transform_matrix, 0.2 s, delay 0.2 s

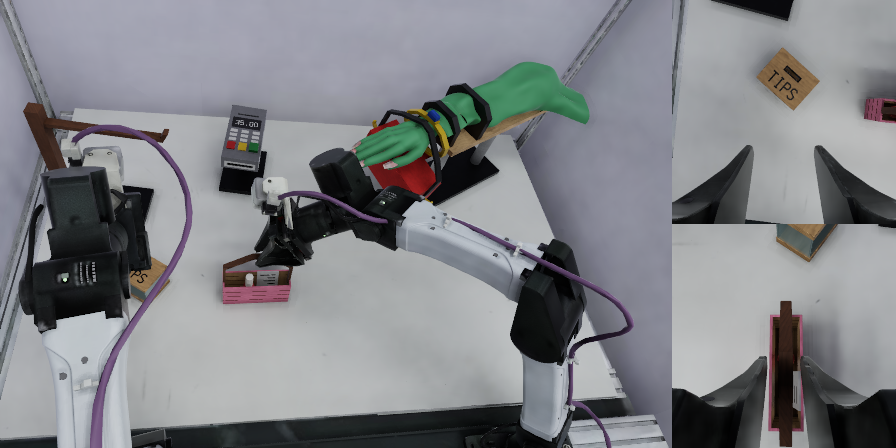R 316 147 154, -3 86 -50, 100 3 -1, 26. L 272 353 243, 75 10 -65, 14 -99 1, 46. Camera -118 200 859, 56 -21 -80, -11 -98 18
right matrix: -0.007 1.000 -0.031 0.316 0.504 0.030 0.863 0.147 0.864 -0.010 -0.504 0.154; gripper: 0.026
left matrix: 0.641 0.142 0.754 0.272 0.099 -0.990 0.102 0.353 0.761 0.009 -0.649 0.243; gripper: 0.046

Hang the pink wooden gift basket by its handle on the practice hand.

right matrix: -0.009 1.000 -0.023 0.318 0.504 0.024 0.863 0.148 0.864 -0.004 -0.504 0.155
left matrix: 0.642 0.142 0.753 0.271 0.100 -0.990 0.102 0.353 0.760 0.009 -0.650 0.242
